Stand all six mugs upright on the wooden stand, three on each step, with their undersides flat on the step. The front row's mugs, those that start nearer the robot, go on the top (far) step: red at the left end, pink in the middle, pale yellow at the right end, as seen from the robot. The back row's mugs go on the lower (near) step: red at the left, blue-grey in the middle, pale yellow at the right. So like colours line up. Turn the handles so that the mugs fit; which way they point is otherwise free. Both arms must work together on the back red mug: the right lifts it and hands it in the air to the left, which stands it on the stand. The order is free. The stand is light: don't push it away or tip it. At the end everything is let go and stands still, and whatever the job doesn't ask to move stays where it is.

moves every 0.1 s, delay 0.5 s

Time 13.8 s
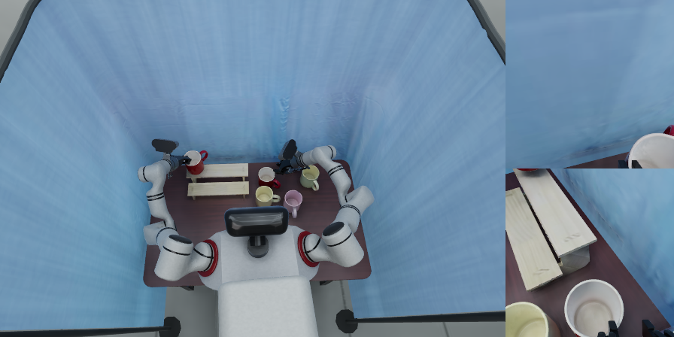C563 R522818419450583525543500590031e584752349 L416798422513577563598499481006e415763327

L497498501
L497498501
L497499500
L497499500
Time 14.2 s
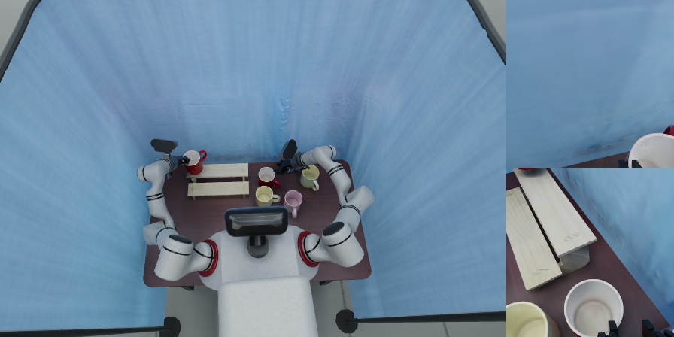C563 R522819419450583525543499590031e584752350 L416798422513577563598500481006e414763327

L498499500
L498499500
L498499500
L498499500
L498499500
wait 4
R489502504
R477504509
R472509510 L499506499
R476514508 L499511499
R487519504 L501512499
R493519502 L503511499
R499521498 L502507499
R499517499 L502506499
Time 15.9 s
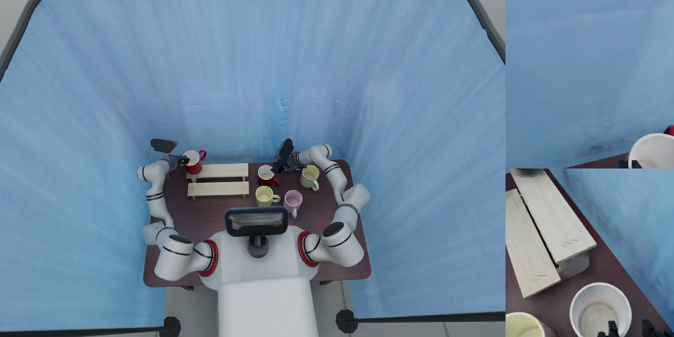C563 R516821421450583525544500590031e580752351 L415798422512577563598500481006e414763327

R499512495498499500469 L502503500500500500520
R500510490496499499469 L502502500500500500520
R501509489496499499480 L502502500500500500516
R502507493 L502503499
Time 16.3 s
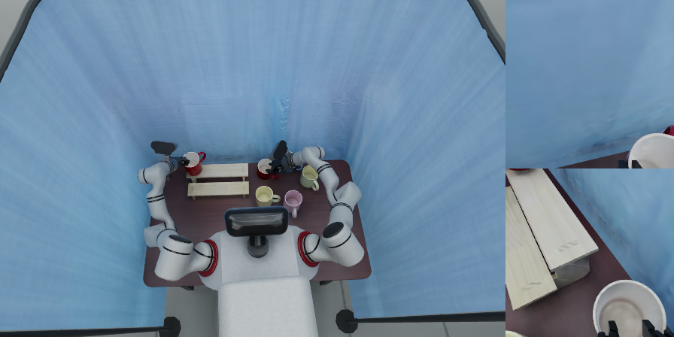C563 R513827424450582526544498590031e574753353 L415802422512577563598500481006e415764325

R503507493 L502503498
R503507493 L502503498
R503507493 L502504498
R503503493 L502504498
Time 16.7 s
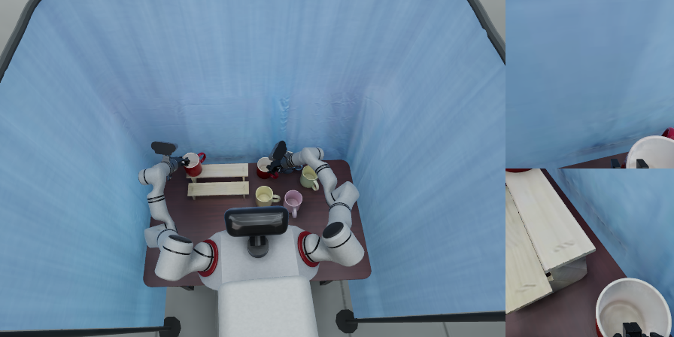C563 R512829425449582526543499590000e573753353 L415801422511576564598501482024e415765325

R503499493 L502504498
R503485494 L502504498
R502471500 L502504498
R502472502 L502504498
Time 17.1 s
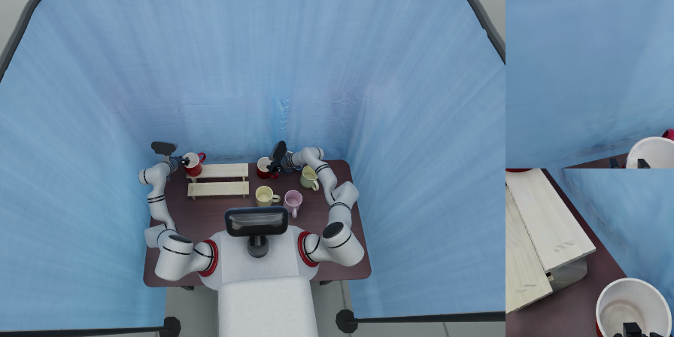C563 R512829425448582526543499590000e573753353 L415801423511576564598501482024e415765325

R503479502 L501502499
R501488502
R500495502
hold
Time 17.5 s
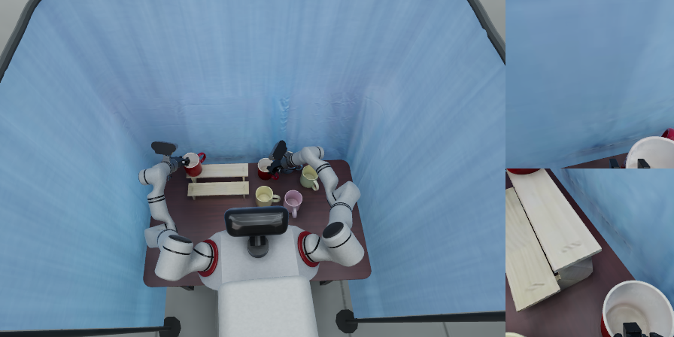C563 R512823422449583524543501590000e575752354 L415802422512576564598501482024e416765325

hold
hold
hold
hold
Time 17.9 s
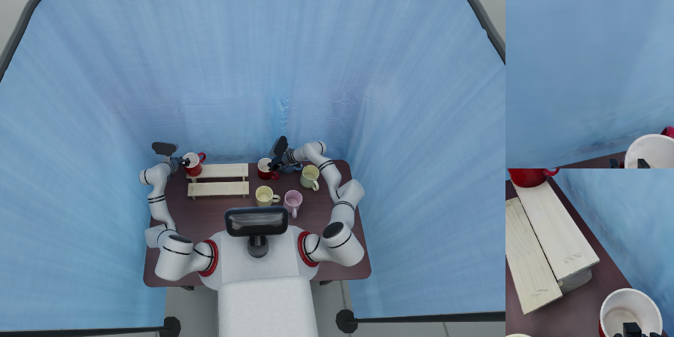C563 R513818423449583524543500590000e577750354 L415802422512577563598500481024e415765325

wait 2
R507500503500505500514 L499487495
R513501507500510500511 L498474490
R522504511500515499525 L494467480
R525504513500518499517 L492469469500499500500
R520503510501513499516 L486487452498496500521
R513503505501507499507 L483502441498495501521
R506502502 L482512438497495500527
R502502500 L484512442497496499516
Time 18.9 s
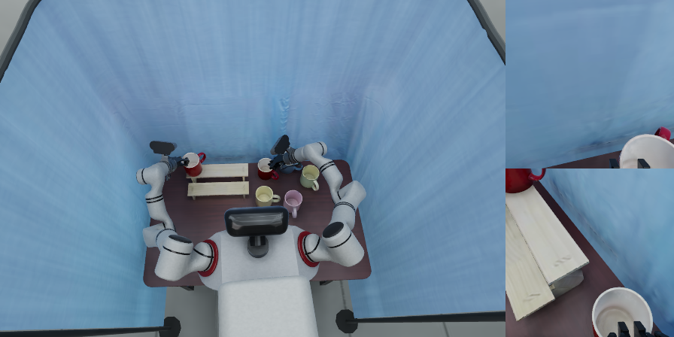C563 R517818425453583530555501584016e579751353 L415794418512576563598500481024e413764323

R501501500 L489509459498497500514
L493506473499497500507
L498503488
L499502496
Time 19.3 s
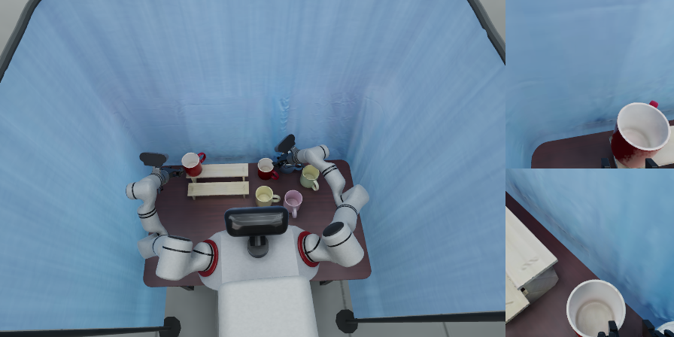C563 R522818428458583537565500576031e581753350 L409791397508578562599501487049e410766314

hold
hold
hold
R491503507
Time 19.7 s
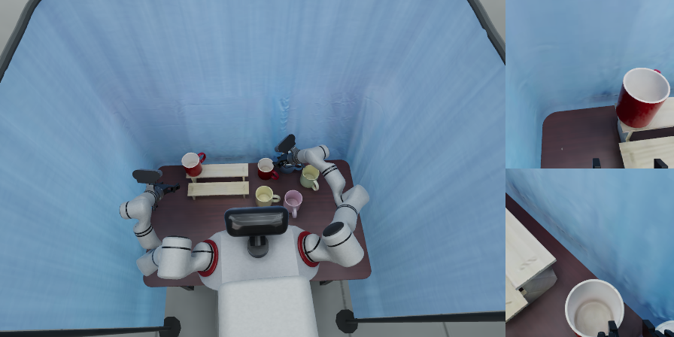C563 R522818428458583537565499576031e581753350 L405794385506579561600500490062e411769305

R480504515
R474508516
R478513513
R488519506
R492518502
R495516500
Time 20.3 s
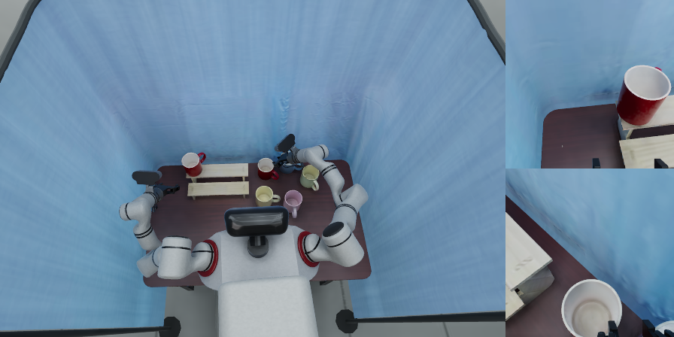C563 R520820431459583537566500575031e578752352 L405794385506579561600500490062e411769304

R495514500
R495507500500500501468
R496501500500500501468
R497498501500500501480
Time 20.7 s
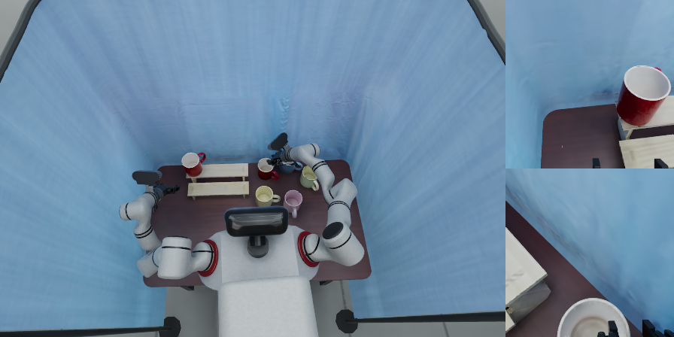C563 R516827435459583537565499576031e570752355 L405794385506579561600500490062e411769304

R498498501500500501494
R498498501500499501494
R498498500500499500494
R498495500
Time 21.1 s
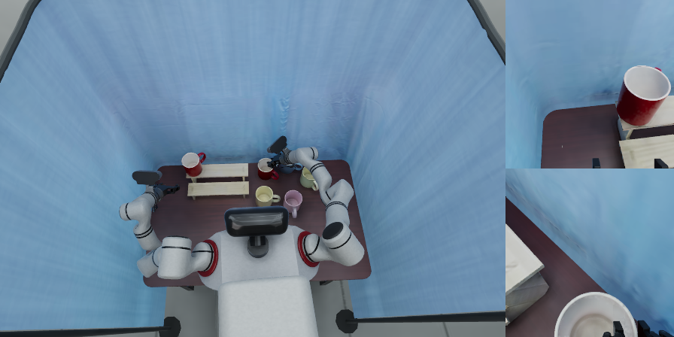C563 R515831435458583537565499576006e568752355 L405794385506579561600500490062e411769304

R498491501
R498477502
R498466502
R499469503
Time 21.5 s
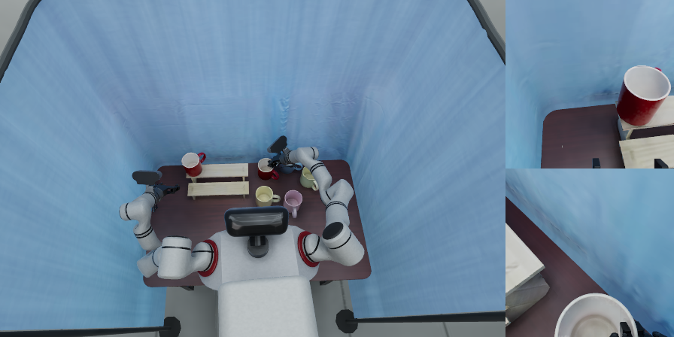C563 R515831435458583536565500576006e568752355 L405794385506579561600500490062e411769304

R501478503
R500487502
R497491503
R498496502
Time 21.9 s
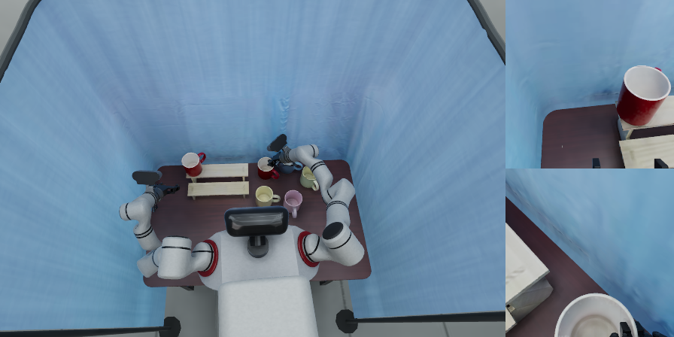C563 R514823434458583536565500576006e570751356 L405794385506579561600500490062e411769304

R498496502
R498496502
R497496502
R497496502
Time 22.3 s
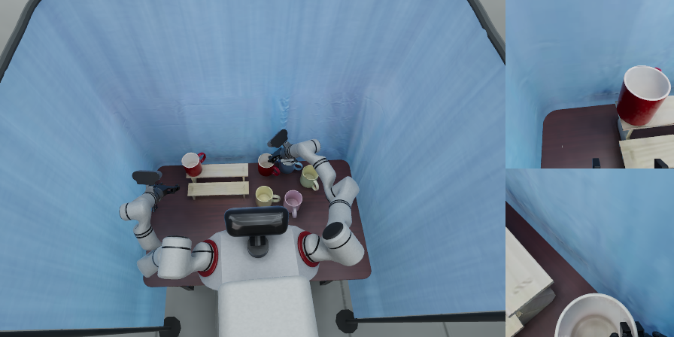C563 R515819434458584536565500576006e572749356 L405794385506579561600500490062e411769304

R497496502
R497496502
R497496502
R498497502
R499498501
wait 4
R500488500 L512498502500504500500
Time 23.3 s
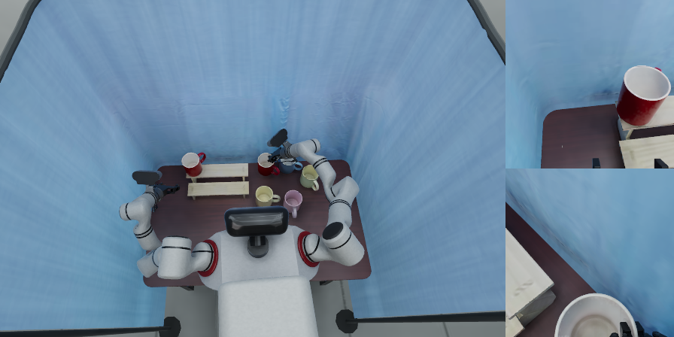C563 R515818435458583536565500576006e573748357 L405794385506579561600500490062e411769304

R500476500 L525497505501507500500
R499461500501501500494 L546494511502513499493
R498452498 L559493514503516499493
R492461488501503500494 L566491515503518499489e505500515
R488475478500506500494 L567492515503518498492e503498516
R480493460500508499494 L565491516503519499490
R475501451500511498494 L566491515503518499493
R472504450500510499494 L567491515503518498490
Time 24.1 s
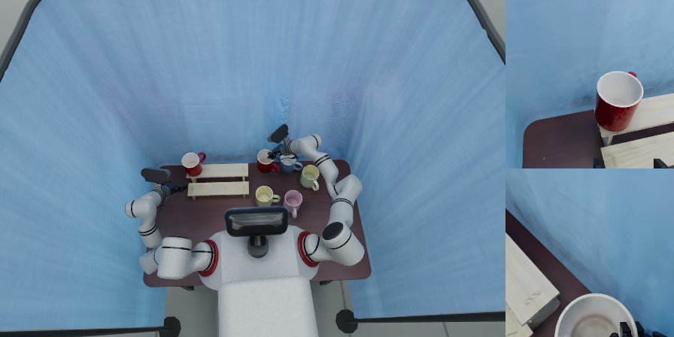C563 R514804434458583537566500575006e575746357 L421791388516577562597501475057e413770308

R475502458500510499494 L567491515503518498493
R483502472500507499494 L559491514502516498491e505491525
R487501482 L554492512502515498494e502490523
R496500493 L534495509502510499495
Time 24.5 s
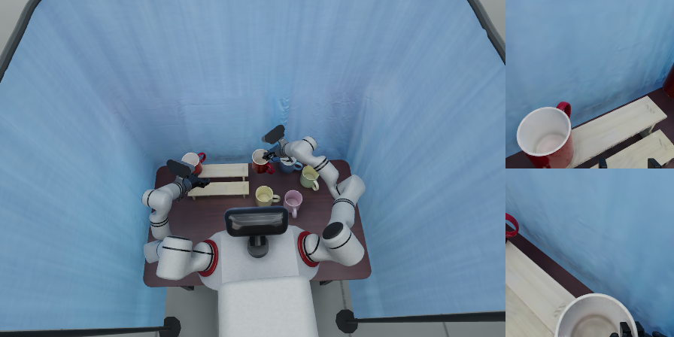C563 R506797420463583542576501565006e575748356 L447788394532575558587500451045e416769316

R499500497 L522496505501506500500
L510498502
L505499501e496497502
Le495499499
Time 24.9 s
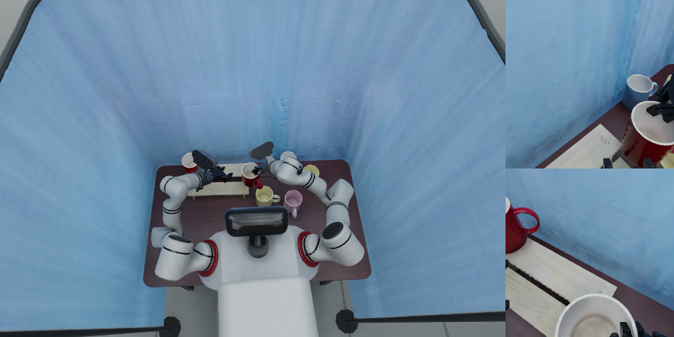C563 R498798408468583546582501557006e569753354 L472786399548572551574499432035e421767325

hold
hold
hold
hold
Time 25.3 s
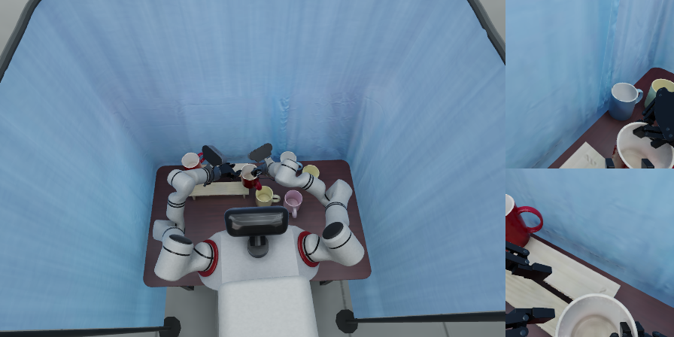C563 R498798407468583546582501557006e568753354 L478784400550571549570500429033e422766328

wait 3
L509503508
L518505517
L522510518
L520516516e503500502
L513520510e497501497
L505518507
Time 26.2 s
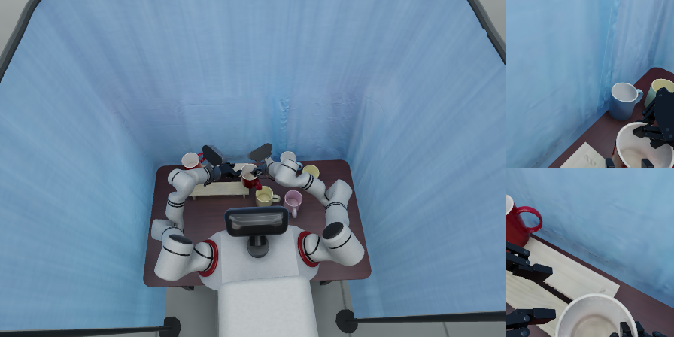C563 R498798407468583546582500557006e568753354 L479786402550571549570500429033e422765329

L501517504
L503515503
L503508501500501499467e494500497
L502503500500500499467e493498499
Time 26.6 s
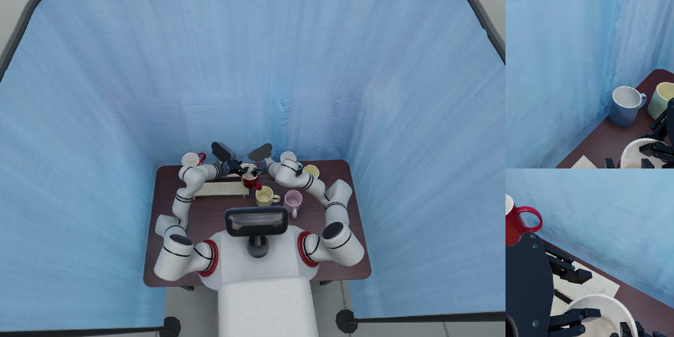C563 R498798407468583546582500557006e568753354 L486791407551571549570500428033e424765330

L499500501501500500479
L500500500500500500494
L500499500500500500494
L500499500500500500494
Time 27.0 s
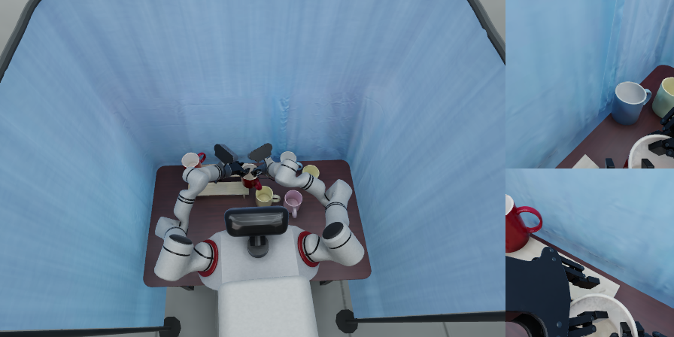C563 R498798407468583546582500557006e568753354 L487797408551571549570499428021e424766328

hold
hold
hold
hold
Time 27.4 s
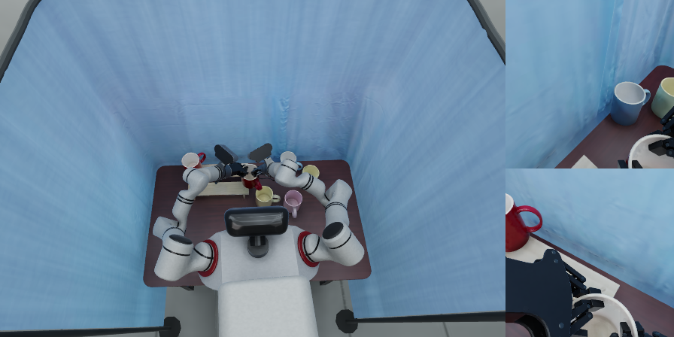C563 R498798407468583546582500557006e568753354 L486797408551571549570500428007e422766328

R500500501500501500519
R500500501500501500519
R500501500500500499516
R501503498 L501498502
R502503498 L501499501
R503504497
R503504498
R507492492
R511480486
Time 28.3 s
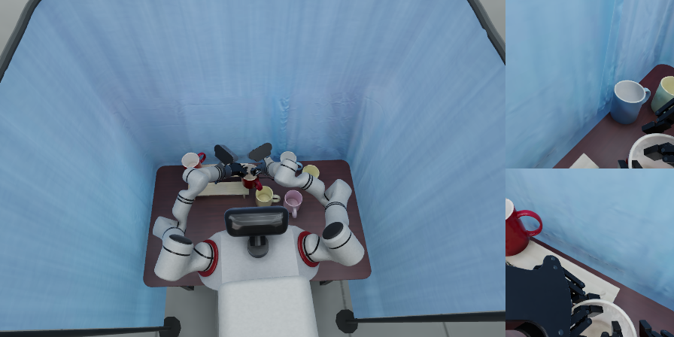C563 R497797408468582547582500557024e567753355 L486797408551571549570500428007e422766328

R523475488500493500500
R534478490500486499500 Le491495502
R550497493499481499500 L487501496e482496494
R554512492499475499500 L471503493
R561533489498475499500 L448507488500497501494
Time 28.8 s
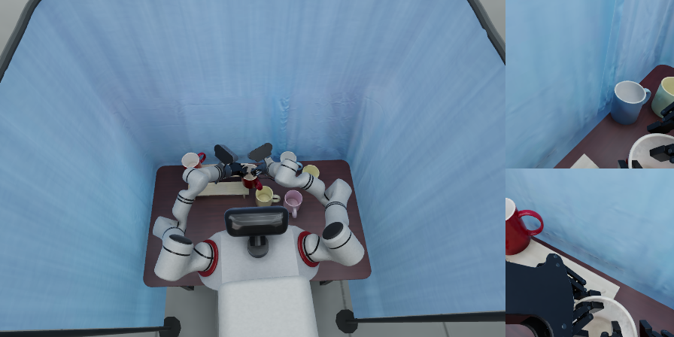C563 R498793405468582547582500557024e570752354 L486797408551571549570500428007e421765328

R559543486498475500500 L435509484500496500494
R559550482496476500505 L427512484499495500494
R557548483497476501505 L427514485499495500494
R550543484497477501505 L428516489499495500494
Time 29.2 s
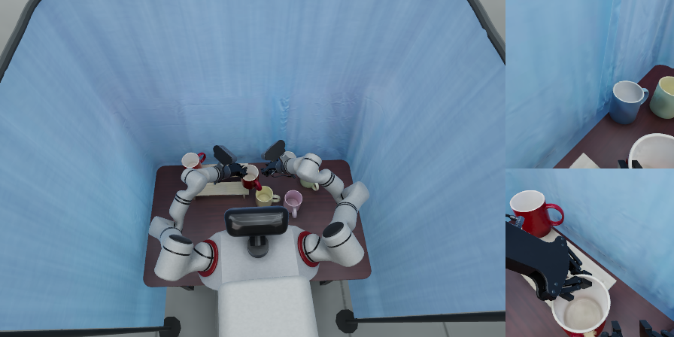C563 R513788402455582536561498579024e585750349 L482798407551571549569500428007e416765325

R544538485497479501500 L427518492499494499494
R529525488497486501500 L431518496499493499494
R518515491497492500500 L435519499499492499494
R506506495499495500500 L452514502499493499494e498499497
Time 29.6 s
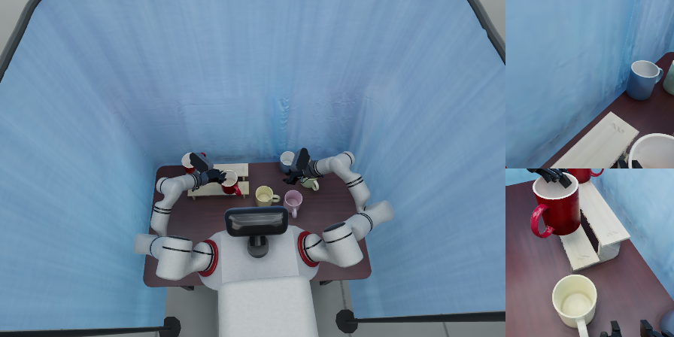C563 R536807397445582516524497597028e599750337 L455802401549571551572501430007e405764312

R502502496 L465510504499492499494e501501500
R500500496 L487504503500496499494
R500500496 L497501501
R500500496
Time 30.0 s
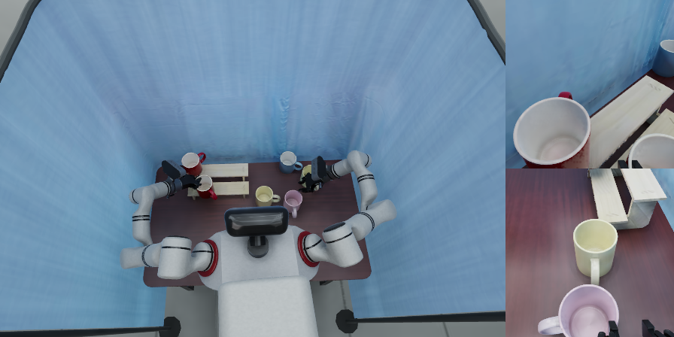C563 R549818393443582502503499600030e600749337 L428810400545571555577501436007e399761304

R500501496
R500501496
R501501497
R501500497
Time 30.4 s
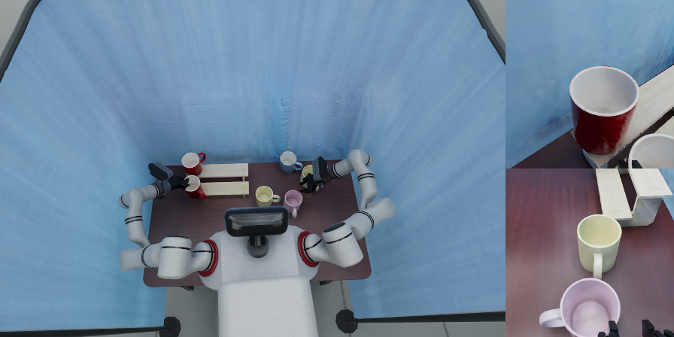C563 R550818393443582502502499600030e599748338 L419812401541571557581500442007e399761303

R501500497
R500501497
R500501497
R500501497
R500501497
R500501497
R500501498
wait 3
R487502499
R474503498
R472510499 L500505503
